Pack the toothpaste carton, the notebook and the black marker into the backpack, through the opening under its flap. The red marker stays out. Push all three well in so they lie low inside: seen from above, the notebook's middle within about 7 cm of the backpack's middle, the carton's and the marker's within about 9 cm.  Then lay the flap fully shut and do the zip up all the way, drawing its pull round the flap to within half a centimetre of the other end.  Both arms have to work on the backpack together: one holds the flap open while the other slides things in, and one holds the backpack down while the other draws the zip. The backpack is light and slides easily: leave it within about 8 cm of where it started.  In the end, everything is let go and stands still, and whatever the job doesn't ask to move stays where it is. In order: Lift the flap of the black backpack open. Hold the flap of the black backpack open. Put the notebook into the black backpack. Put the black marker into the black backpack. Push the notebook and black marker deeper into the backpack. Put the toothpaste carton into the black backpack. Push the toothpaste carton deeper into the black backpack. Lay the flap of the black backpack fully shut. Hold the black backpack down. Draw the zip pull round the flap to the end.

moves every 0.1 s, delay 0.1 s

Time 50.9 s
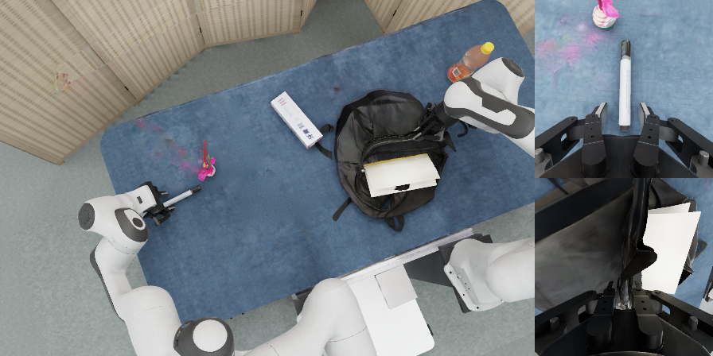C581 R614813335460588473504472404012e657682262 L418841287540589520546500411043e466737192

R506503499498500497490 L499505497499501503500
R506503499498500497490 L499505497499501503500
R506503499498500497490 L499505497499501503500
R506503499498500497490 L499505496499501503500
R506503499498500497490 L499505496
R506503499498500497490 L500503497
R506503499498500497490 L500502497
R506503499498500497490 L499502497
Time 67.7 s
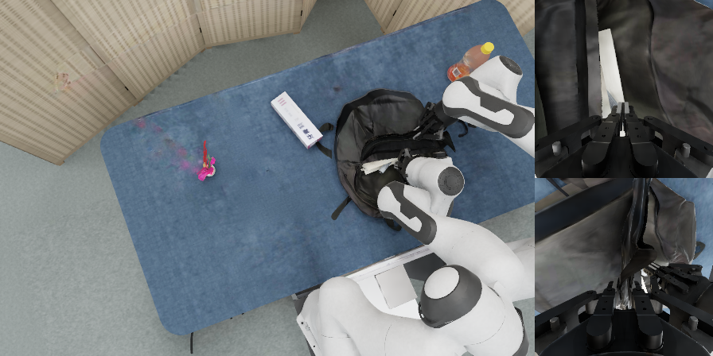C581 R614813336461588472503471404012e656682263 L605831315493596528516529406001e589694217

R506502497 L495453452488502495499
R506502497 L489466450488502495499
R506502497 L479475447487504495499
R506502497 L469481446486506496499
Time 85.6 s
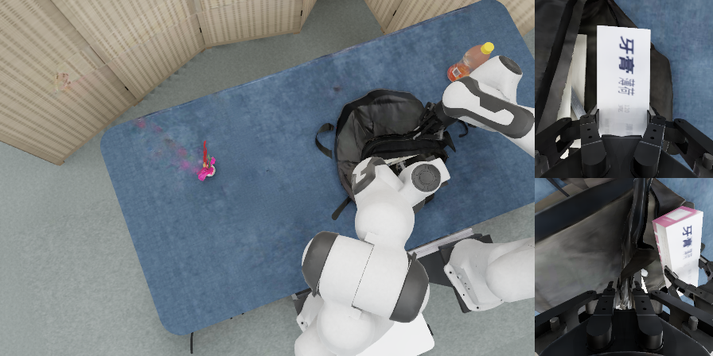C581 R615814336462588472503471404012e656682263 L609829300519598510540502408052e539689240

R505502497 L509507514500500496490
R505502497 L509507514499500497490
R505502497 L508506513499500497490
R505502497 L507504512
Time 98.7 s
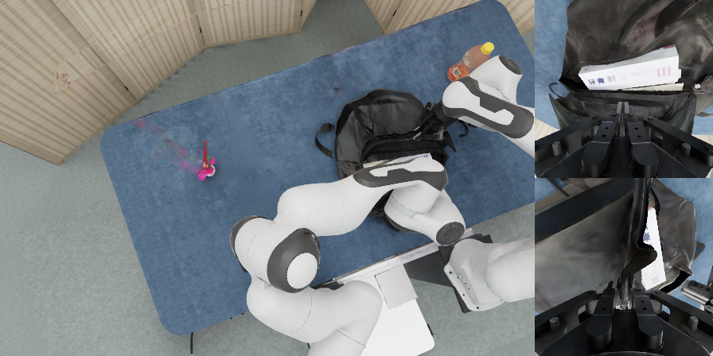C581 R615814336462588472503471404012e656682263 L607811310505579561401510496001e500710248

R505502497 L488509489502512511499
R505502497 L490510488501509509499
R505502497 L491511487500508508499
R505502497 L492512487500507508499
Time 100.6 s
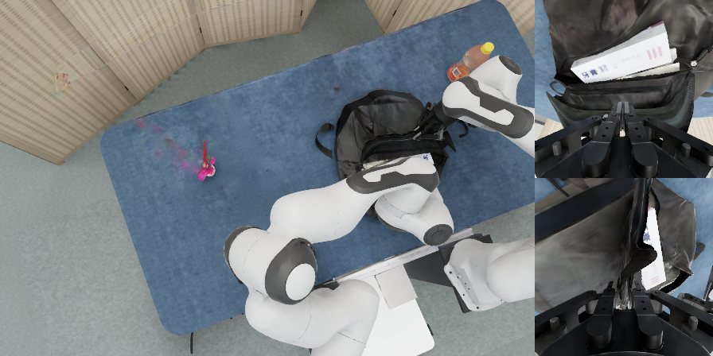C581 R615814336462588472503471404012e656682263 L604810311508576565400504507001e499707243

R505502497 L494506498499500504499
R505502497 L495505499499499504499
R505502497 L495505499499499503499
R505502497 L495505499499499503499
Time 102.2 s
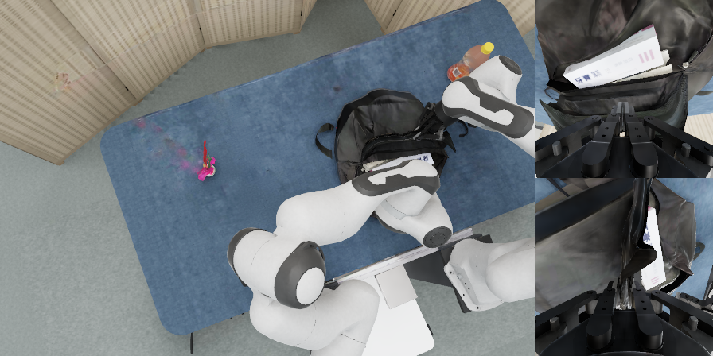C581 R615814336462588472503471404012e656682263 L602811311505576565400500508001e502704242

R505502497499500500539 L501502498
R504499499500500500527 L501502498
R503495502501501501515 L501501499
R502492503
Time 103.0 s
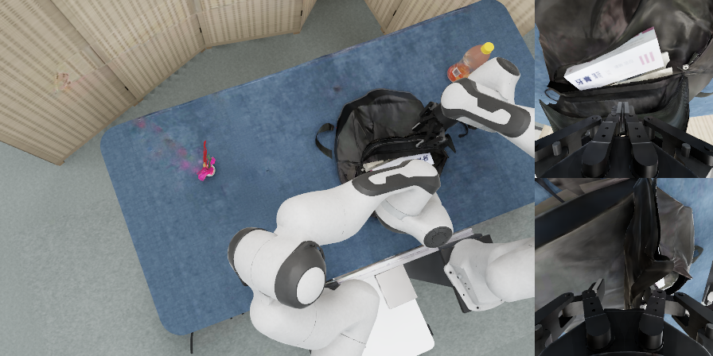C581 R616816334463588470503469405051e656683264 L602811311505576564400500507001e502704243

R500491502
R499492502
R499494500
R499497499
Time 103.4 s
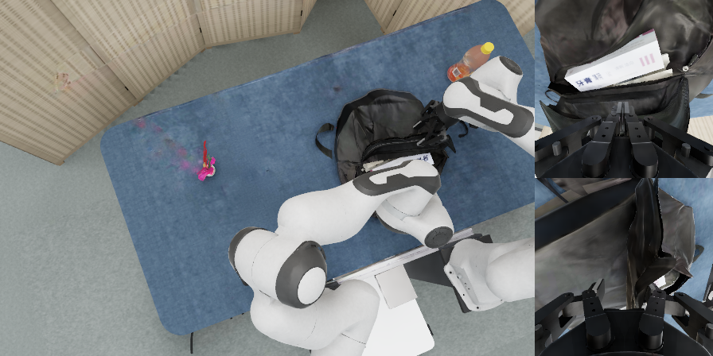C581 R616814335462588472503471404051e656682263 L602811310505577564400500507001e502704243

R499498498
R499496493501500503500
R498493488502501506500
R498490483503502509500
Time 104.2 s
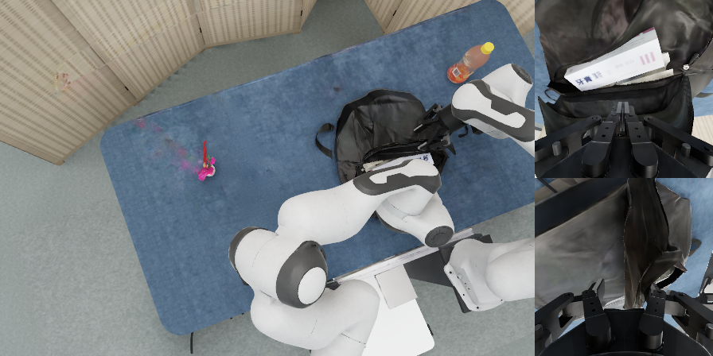C581 R616811330453584475504473404051e659680257 L602811311505577564400500507001e502704243

R500491475504503508500
R501494475503503506500
R502497476503502505500
R502498478503502503500
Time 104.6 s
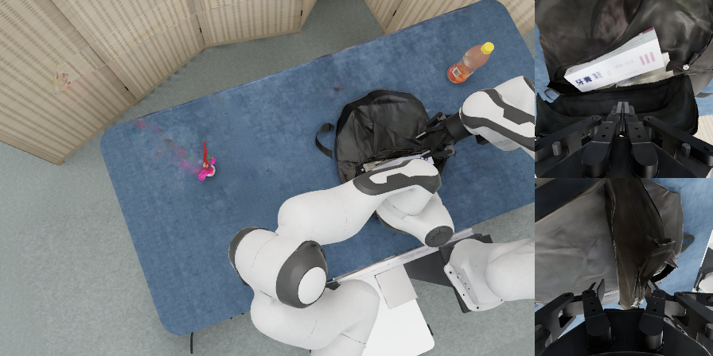C581 R616809323448582476504475403051e662679250 L602811311505577564400500507001e502704243

R502499480503502502500
R502499483503502502500
R500499488503502502500
R500499490503501502500
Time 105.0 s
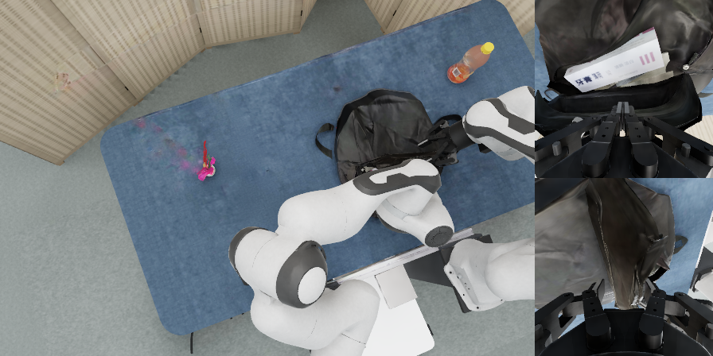C581 R617809318447582477504475403051e664679246 L602811311505577564400500507001e502704243

R499499491502501502500
R500500490502501502500
R500500489502502502500
R500500490502502502500
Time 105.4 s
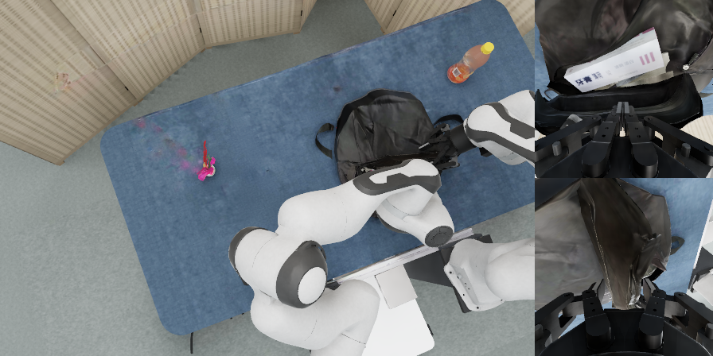C581 R618809316447582477504475403051e665678243 L602811311505577564400500507001e502704243

R499499493502502502500
R499499496503501502500
R498499498503501501500
R498499498502501501500
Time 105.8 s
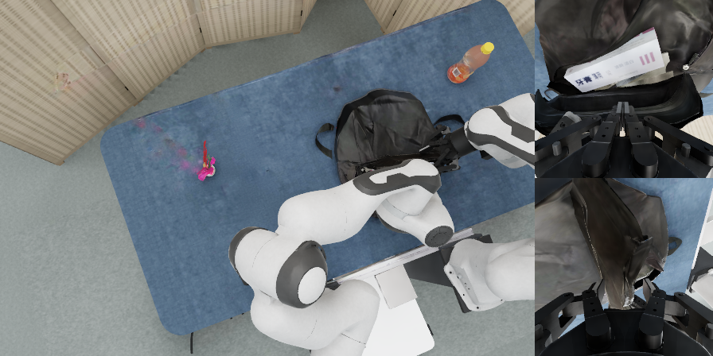C581 R618809315447582477504476403051e666678242 L602811311505577564400500507001e502704243

R498500498
R498500498
R498500498
R498500498
R498500498
R498500498
R498499498
R498499498
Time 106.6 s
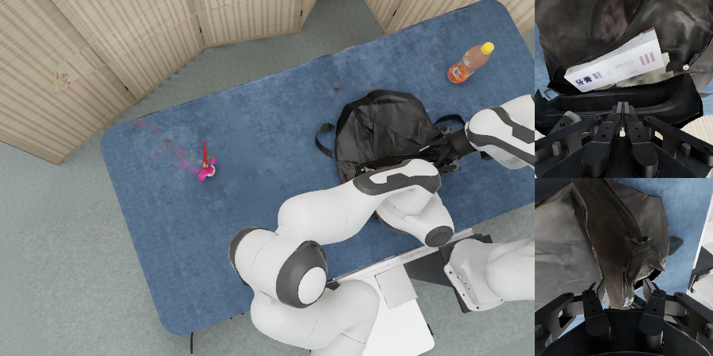C581 R618809315446582478504477403051e666678241 L602811311505577564400500507001e502704243

R498499498
hold
hold
hold
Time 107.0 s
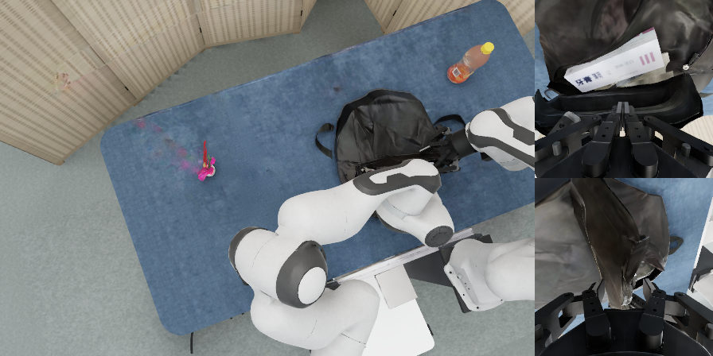C581 R618809314446582479503477403051e667678240 L602811311505577564400500507001e502704243

hold
R503490501
R508478503
R509471506500498500500
R510467509499497500500
R506473516498493500460 L506504494
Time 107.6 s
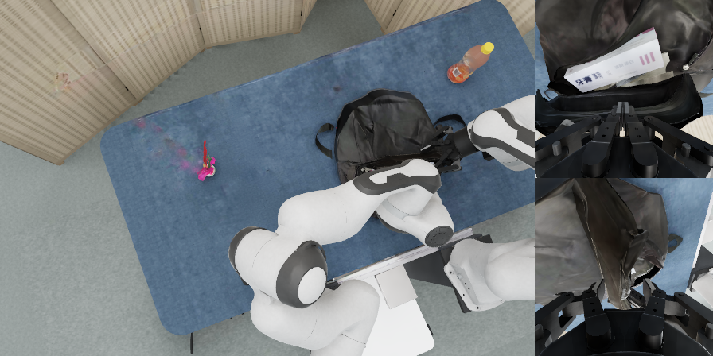C581 R618804315446581479506479402051e667678237 L602811311505577564400500507001e503704243

R501482522497490499460 L512508489
R495495528496486498460 L518512484
R490505533495482498466 L522515481
R487515536495479497482 L520517480499499499499
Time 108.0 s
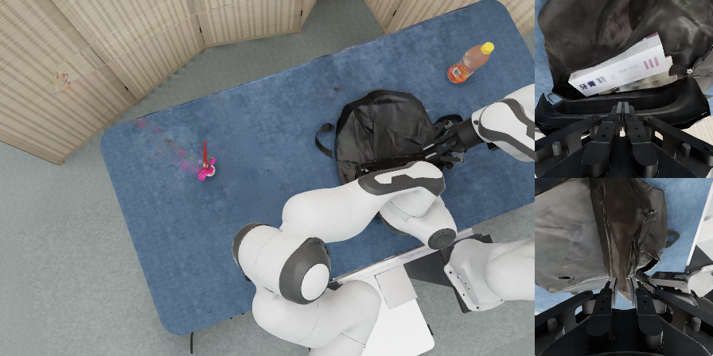C581 R616797319446580475515481403008e667679239 L606814308504577564400499508001e505704246

R485521539494477497492 L517517481498499499499
R484524540494477497500 L513518484497498499499
R484524541494477497500 L509519486496498498499
R486523540494478496500 L508520488496497498499
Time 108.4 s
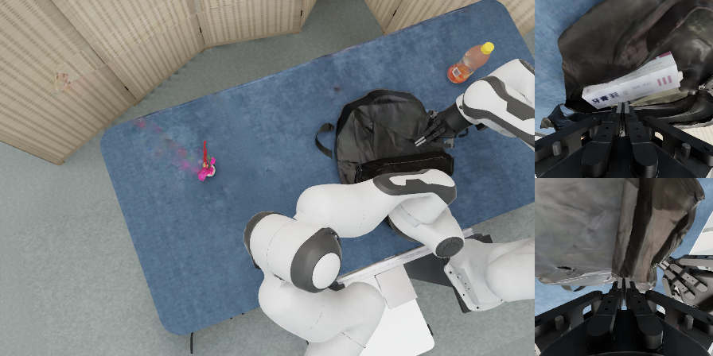C581 R609800327452580464535479408001e660680254 L611819302504579562400498509001e510705251

R488522538495479496499 L507520488496498498499
R491523534495481497499 L507518489497498498499
R494523530496483497499 L507517490498498498499
R499525524496487497499 L506516492499498498499
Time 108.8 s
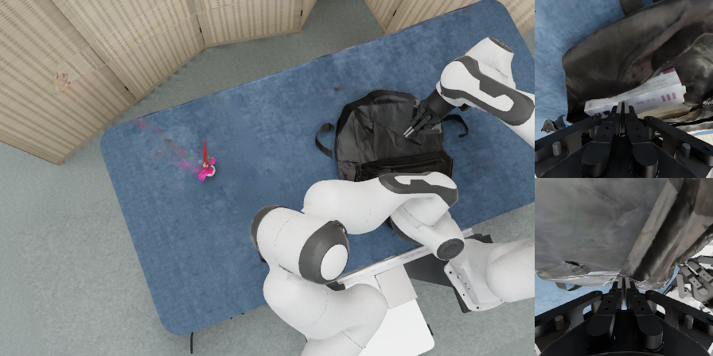C581 R604805335459579455550478416001e653684268 L612825299503581559400498508001e514706254

R502526520496490497499 L506515493499498497499e498518516
R505528514497493496499 L506515493500499497499e495521516
R508529511497495496499 L506515493500499496499
R509529509497496496499 L508515492500499495499
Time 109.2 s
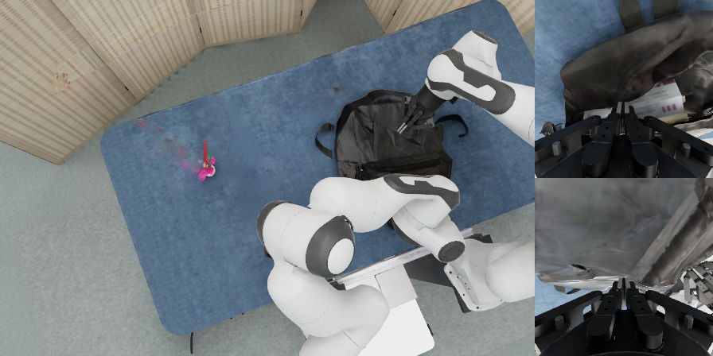C581 R602810338462579451555477420001e650688275 L612828297501581558400496507001e516707256

R509530509498497497499 L508515491500500495499
R509531510499497497499 L509512489500500495499e485532518
R508532510499498497499 L510510487500500495499e483532517
R507526510499498497499 L510507485500500494499
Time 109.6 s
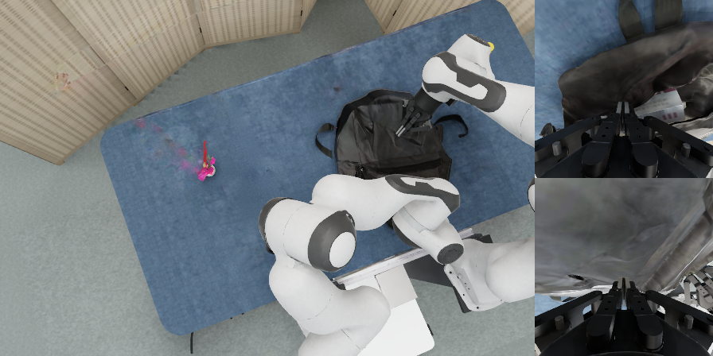C581 R603816338463578450556476421001e648690279 L612831296500581559400495507001e517710259

R506519510499499497499 L510505482500500494499
R505513511 L509500483500500494499
R505510511 L509493484501500494499e480521506
R505509511 L509484487501500494499e477517501
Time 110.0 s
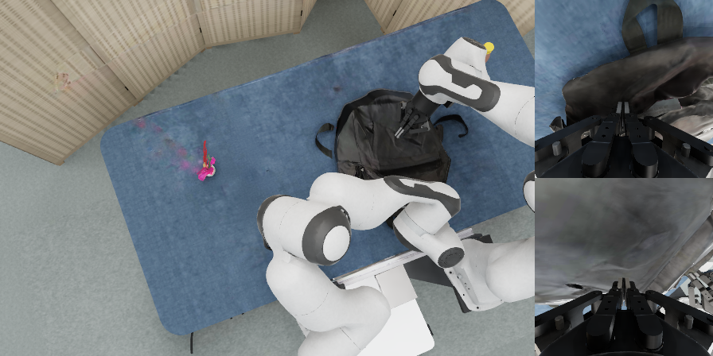C581 R603819338464579450556475421001e647691280 L612832292500582558400495507001e515712260

R505509510 L508479488501500494499
R505510510 L505479489500499494499
R505510510 L501482490499499495499
R505510510 L499485490498499496499
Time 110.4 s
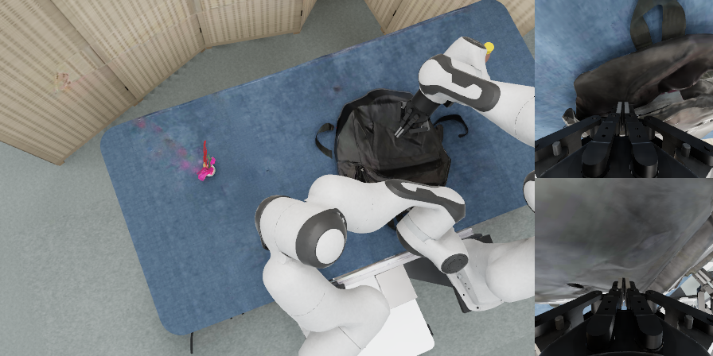C581 R603819338464579450556475421001e647691280 L615827291502580560400498507001e513712259

R506510510 L499487489497499497499
R506510510 L499488489497500498499
R506509509 L499488490498500498499
R506508508 L499489490498500497499
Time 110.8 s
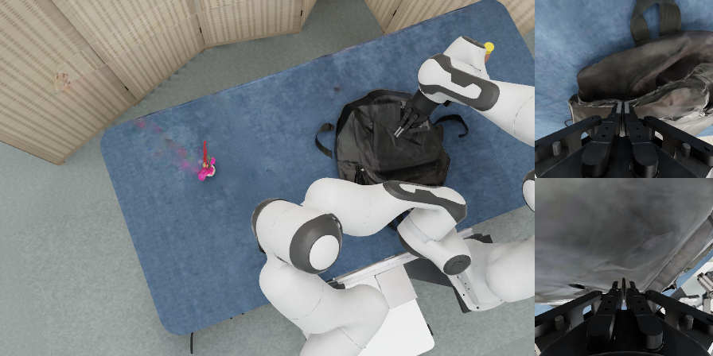C581 R603819338464579450556475421001e647692281 L614823291502580560400498507001e511711257

R506507507 L499491490498500497499
R506507507 L498494490498500497499
R506507507 L499496491498500498499
R506506506 L499497491497500498499
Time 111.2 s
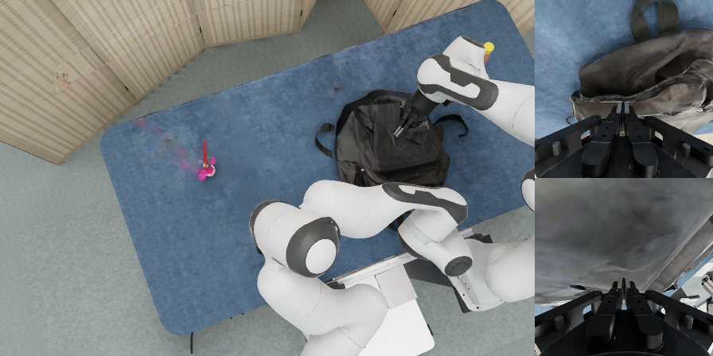C581 R602820339464579450556475421001e647692281 L614821290503580560400498507001e510711256

R507505505 L499498492497500498499
R507504505 L500498492498500497499
R507504505 L500498493498500497499
R507504504 L500498493498500497499
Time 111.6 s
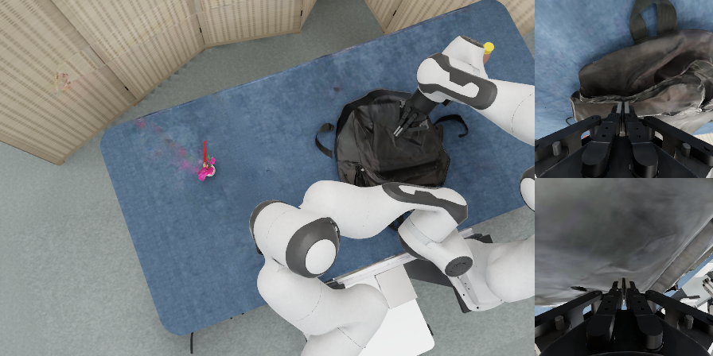C581 R603820339464579450556475421001e647692282 L614821290502580560400498507001e510711256

R507504504 L500498493498500497499
R506504504 L500498493498500497499
R506504504 L500498493498500497499
R506504504 L500498493498500497499
R506504504 L500498494
R506504504 L501499496
R506504504 L501500498
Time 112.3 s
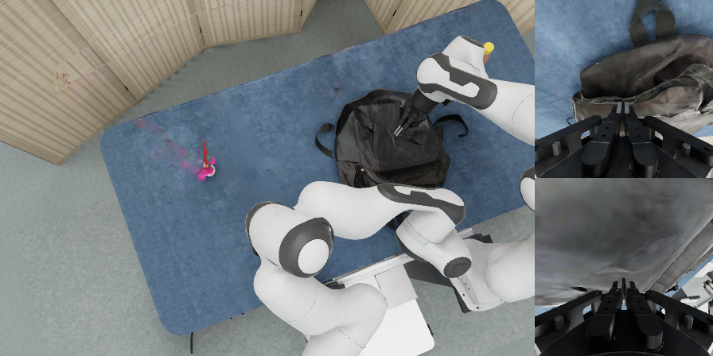C581 R603820340465579450556475421001e647693282 L614821288504581559400500507001e507713256

R505503502
R503501501
hold
R501498499
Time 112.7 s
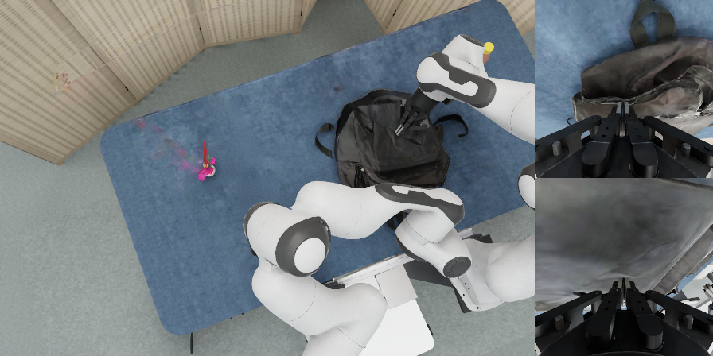C581 R604822340466579449556474421001e647693283 L614821288504581558400500507001e506714256

R501498499
R501498499
R501498498
R501498498 L502499501
R501498498 L502499501
R501498498 L501499501
R501498498
R501498498 Le509488495
R500498499 Le517476490
Le525465484
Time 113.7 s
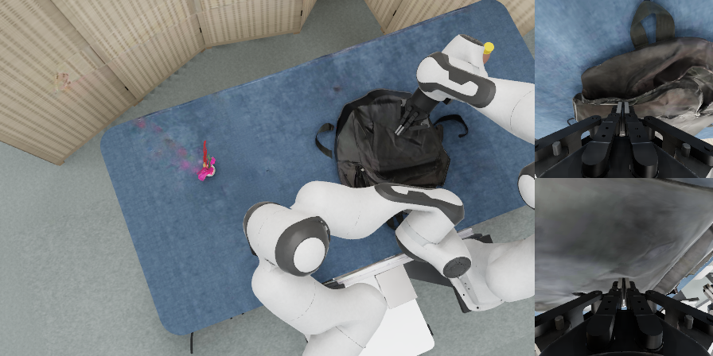C581 R604821340466579449556474422001e647693283 L614821288505581558400501507001e506713256

L500499502e533455477
L496499505e542445471
L494500506502497503499e550439466
L493499507503497503499e556437462
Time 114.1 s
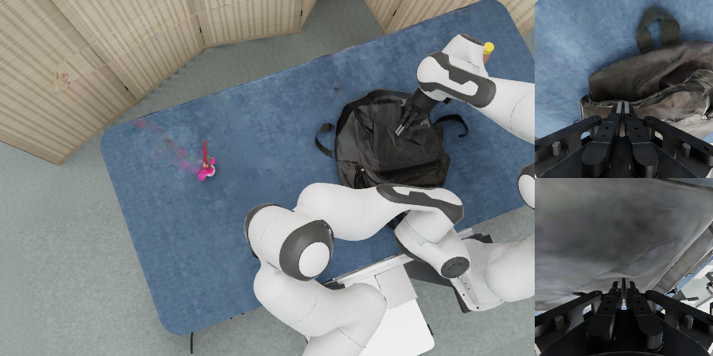C581 R604821340466579449556474422001e647693283 L615821286508583556401503510001e509708253

L495498509504497503499e560438460
L496496509504497503499e563441457
L496496509504496503499e564445456
L496496509504496503499e566450454
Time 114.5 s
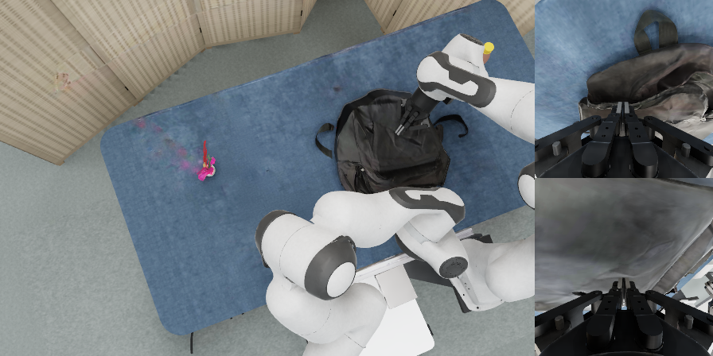C581 R604821340466579449556473422001e647693283 L615822286508583556401503510001e518698247

L497496509504496503499e566454453
L497496509504497503499e568458452
L498496510504497502499e569462451
L498496510504497502499e570466449
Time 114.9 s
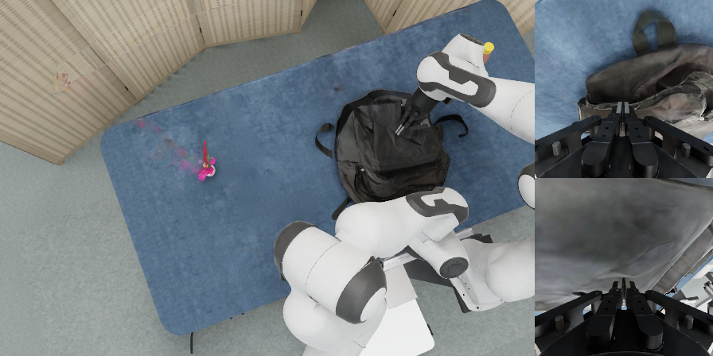C581 R604821340466579449556473422001e647693283 L615822286508583556401502510001e528690239

L498496510504496502499e571470448
L498496509504496502499e571474447
L499495509504496502499
L499495509504496502499
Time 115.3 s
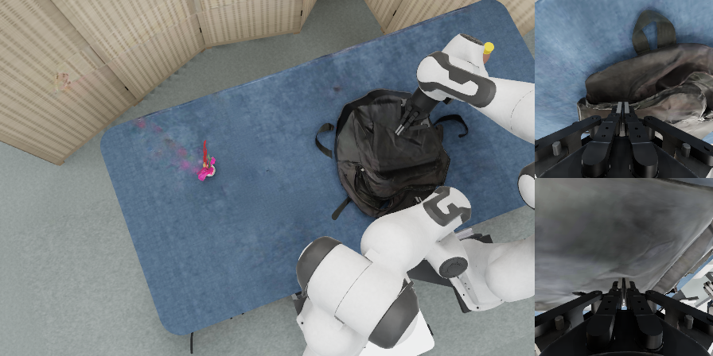C581 R604821340466579449556473422001e647693283 L614822286507582556401502510001e537685232

L499496509503497502499
L500496508502497501499
L501496508502497500499
L501496507502497500499
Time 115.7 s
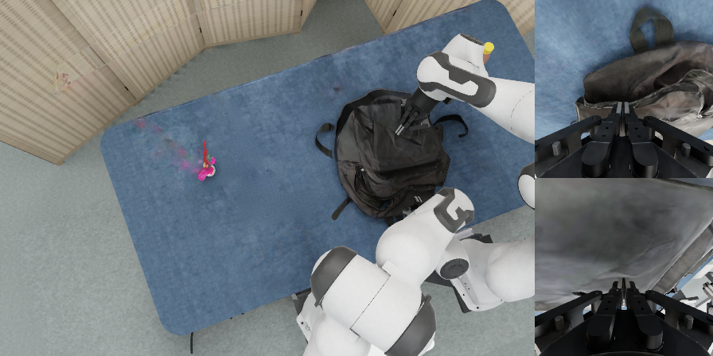C581 R604821340466579449556473422001e647693283 L614822286506582557400501510001e542683228

L502496507502497500499
L502496507502497500499
L502496507502497500499
L502496507502497500499
L502496506502497500499
L502496506502497500499
L502496506502497500499
L502497506502497500499
L501497506502497500499
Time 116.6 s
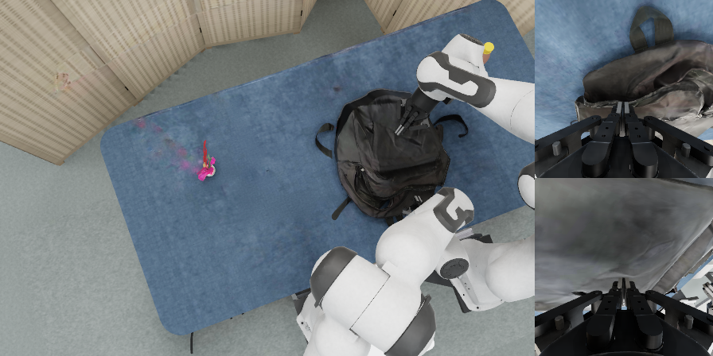C581 R604821340466579449556473422001e647693283 L614821286506582557400502509001e542683228

L500497507502497501499
L499498507502498502499
L498498507502498502499
L498498507503498502499
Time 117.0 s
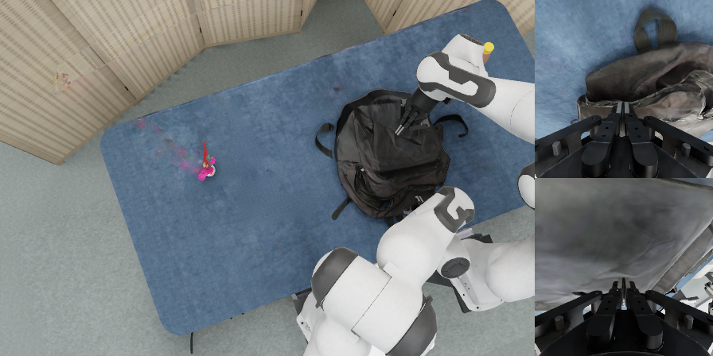C581 R604821340466579449556473422001e647693283 L615821286507582557400502508001e543683227

L498498507503499502499
L498498507503499502499
L498498507503499502499
L498498507503499502499
L498498507503499502499
L497498507503498503499
L496499507503499503499
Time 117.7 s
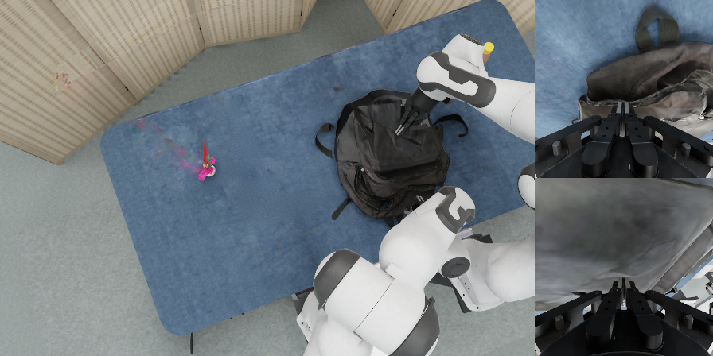C581 R604821340466579449556473422001e647693283 L615821287507582557400503508001e544682226

L496500506503499503499
L495501504502499503499
L496501503502499503499
L496501503
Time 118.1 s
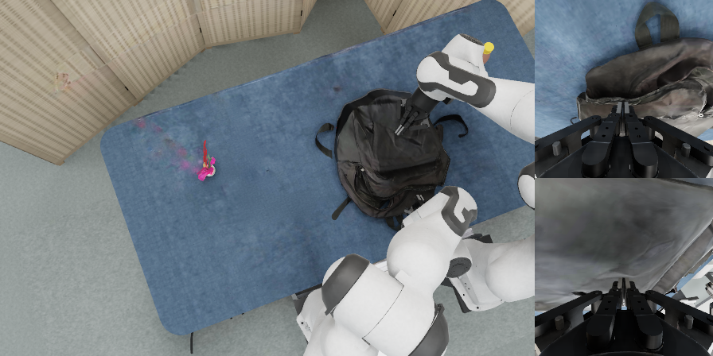C581 R604821340466579449556473422001e647693283 L615821288506582558400502507001e547682224

L497500503
L497500503
L497500503
L497500503
L496501503
L497501503
L497501502
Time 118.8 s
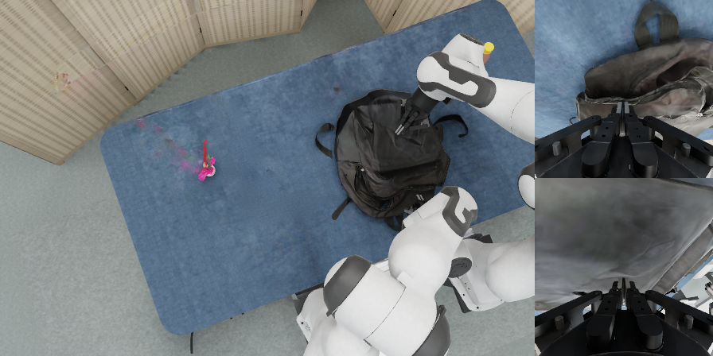C581 R604821340466579449556473422001e647693283 L615821288505581558400502507001e547682224

L498500502
L498500502
L498500502
L498500502
L497500503501499501499e503500498
L494500504500496500499e502499497
L491498507499491498499e501499496
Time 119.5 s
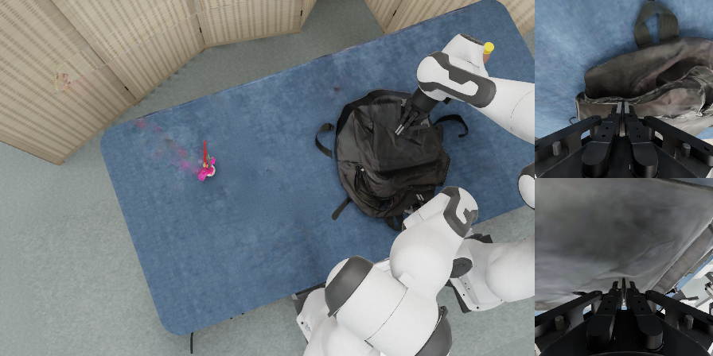C581 R604821340466579449556473422001e647693283 L615821288505581558400502506001e548682223

L487497510498485496499e500499495
L482496513498479494499e498498494
L477495516497474492499e497498493
L474494517496470491499e497498493
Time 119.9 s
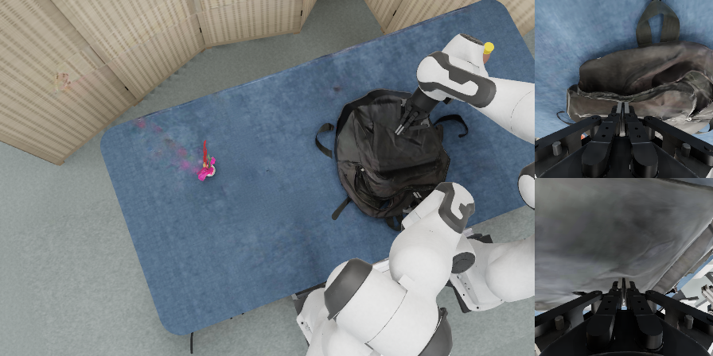C581 R604821340466579449556473422001e647693283 L611820290499583556401508487001e547681222

L470494518496466490499e496498492
L468494518496462489499e497498491
L466494518496459487499e498498491
L465495517496456487499e499498491
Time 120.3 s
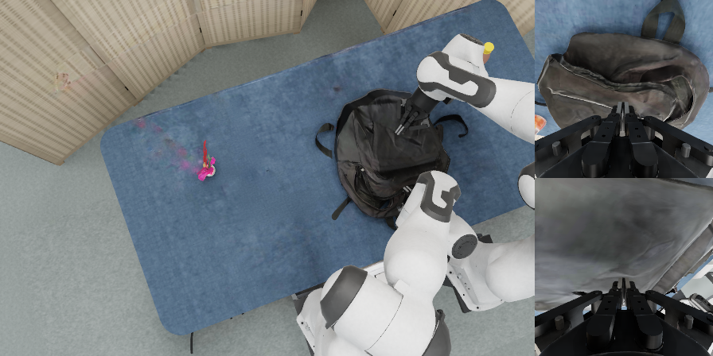C581 R604821340466579449556473422001e647693283 L603818295489587548415517451001e546681220

L463495517496454486499e499498492
L463496516496453486499e500498492
L464496515496452486499e501499493
L464497513496451486499e502499494
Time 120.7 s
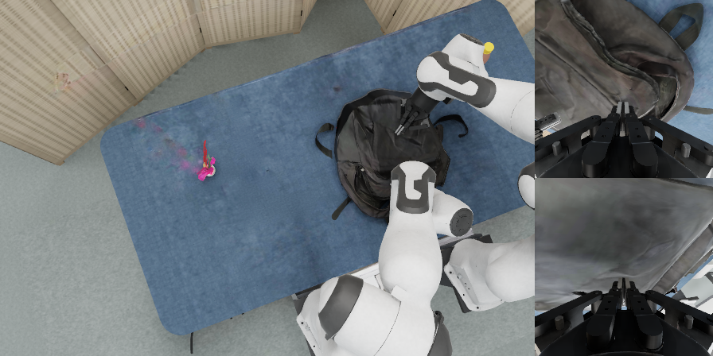C581 R604821340466579449556473422001e647693283 L593817298483592535452523415001e546680218

L466498512497451486499e502499495
L467498511497452487499e502499496
L469498510497453487499e502499497
L471498510497455488499e502500498
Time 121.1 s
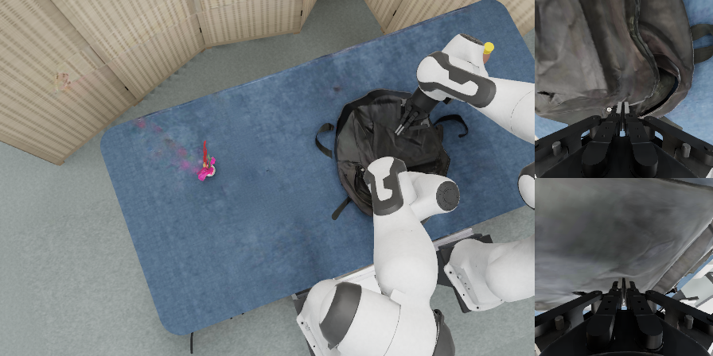C581 R604821340466579449556473422001e647693283 L584818300483596521504522402001e547680216

L474498509497457489499e502500498
L476498509497460489499e502500499
L479498508498464490499e502500499
L481497508498467492499e501500499
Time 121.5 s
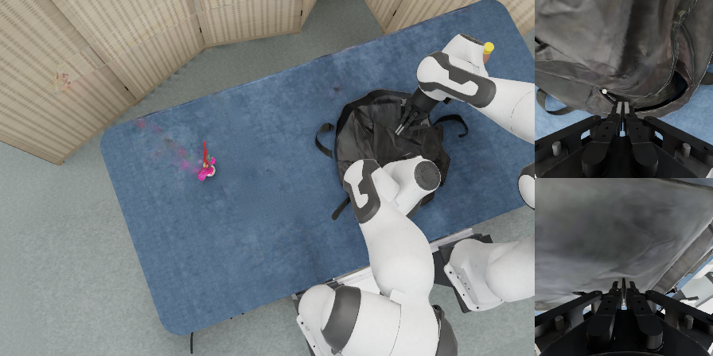C581 R604821340466579449556473422001e647693283 L577819301488599510547514413001e547680216

L484496508498472493499e501500499
L487496508499477494499e500500499
L490495507499482495499e500500499
L493495506500488497499e499500498
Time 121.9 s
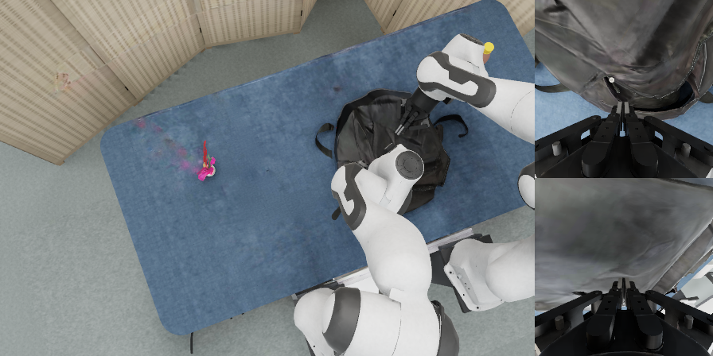C581 R604821340466579449556473422001e647693283 L573819302494600505570508429001e548680217

L496494506500494498499e499500498
L498493506
L499493506
L498493506
